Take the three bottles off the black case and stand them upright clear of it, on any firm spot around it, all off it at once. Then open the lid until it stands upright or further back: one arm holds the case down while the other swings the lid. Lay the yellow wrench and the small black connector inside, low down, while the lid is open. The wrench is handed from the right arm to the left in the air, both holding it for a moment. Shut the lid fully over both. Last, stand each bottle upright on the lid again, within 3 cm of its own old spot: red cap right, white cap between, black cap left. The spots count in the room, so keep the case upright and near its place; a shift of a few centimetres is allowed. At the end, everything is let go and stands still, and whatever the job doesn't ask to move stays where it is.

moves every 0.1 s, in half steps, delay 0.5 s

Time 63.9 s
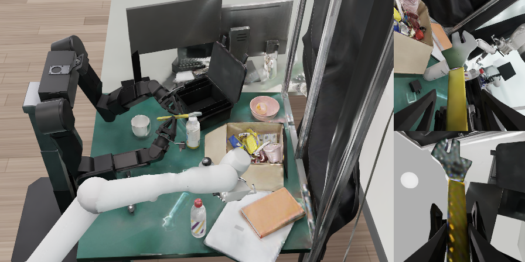C546 R480876631544444570522583552028e385914575 L486873630564524427474418449060e399908688

L514502507506500500460
L512500507504500498464
L512498505504500498484
R502504500 L510498503504500498487
L510498503504500498487e515490523
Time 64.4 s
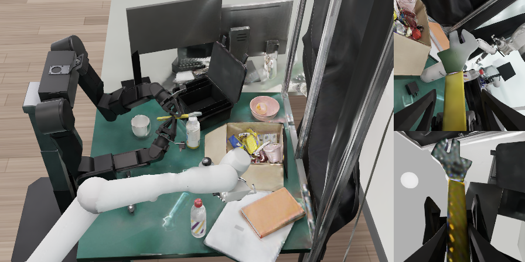C546 R480876631544444570522583552028e385914575 L488874627564524427474417450054e401907689

L508498504502500498487e513492519
R500504502 L506498506
R500502502 L506498504
R500504502 L506500504
R500502502 L506500504
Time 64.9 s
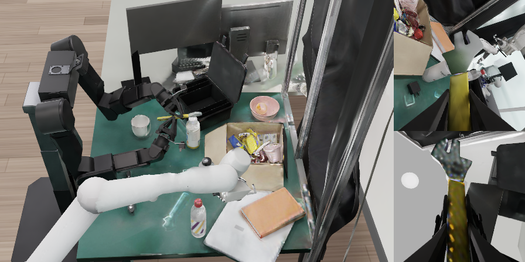C546 R480876630545444570522583552028e385914575 L489874627564525427474418449025e402906690

L506500504
L506498504
L506498504
R498502502500498500514 L506500504
R498502504500498500514 L506500504
R500502502500500500532 L504500504
R502502500500502502522 L498492502
R495512490500500500512e495500478 L498490502
R485522477e485502471 L498490502
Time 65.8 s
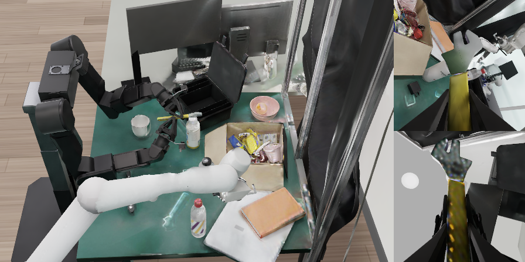C546 R480876630545444570522583552028e385914575 L489874627563526427473419449025e403905692

R478544463494500504500 L505498520506490502490
R474552453494502506500 L512506537512482507490
R484546457486504503500 L517512549516478509490e515488525
R500534462478504499500 L521514555518474509490e519486525
R503516474484504497500 L510506531512486505490
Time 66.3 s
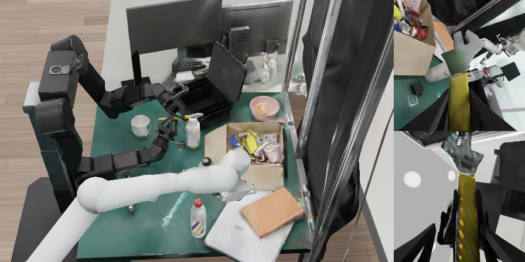C546 R478875629542442570524581553060e384914573 L490876628564527428475418448025e403905692

R509512480484504499500e499498488 L509506528510486507490
R511514489478502499500e503498488 L516516541515478511490
R509504486486504497500 L513508529512486505490
R511504485484504497500 L514514531514486507490
R513510483476504497500 L520530545517476513490
